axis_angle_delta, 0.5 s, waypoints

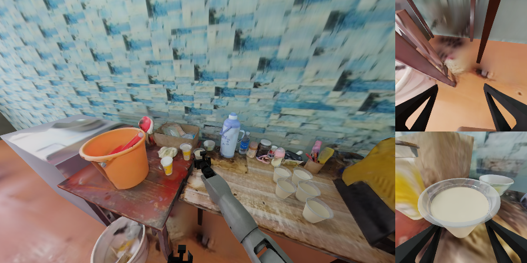R 816 34 42, 95 20 -23, 20 -98 0, 80. L 376 162 -301, 79 10 -61, 1 -99 -14, 90. Base. Camera 148 60 657, 88 0 -48, 0 -100 0

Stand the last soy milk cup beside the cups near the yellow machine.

right position: 0.6 0.6 0.6; rotation: 0.22 -0.36 0.91 0.7; gripper: 6.9
left position: 0.0 0.0 -0.1; rotation: -0.05 -0.99 -0.11 0.2
base: 0.0 0.0 0.0
